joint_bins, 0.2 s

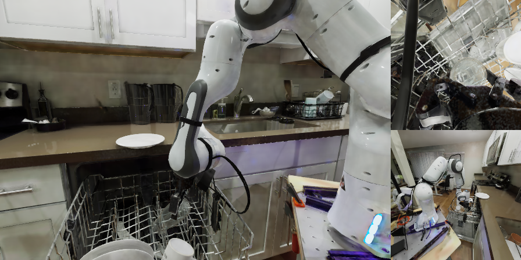R joints -4 42 4 -131 24 182 -30, 518 -27 -212, 14 4 -99, -10 99 2, 84. Camera 235 527 245, 36 -91 -23, -93 -37 0

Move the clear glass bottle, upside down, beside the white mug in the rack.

128 128 128 128 128 128 128 133
